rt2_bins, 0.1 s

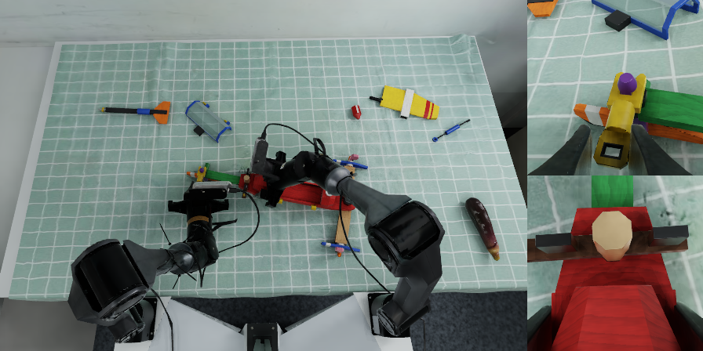R 316 -3 46, 11 48 -87, 98 -21 1, 58. L 309 161 61, 85 14 -50, 6 -98 -17, 19. Camera 6 0 928, 36 -1 -93, -2 -100 0

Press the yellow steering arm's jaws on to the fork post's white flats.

0 129 128 128 128 128 127 143 128 128 128 128 128 128 168
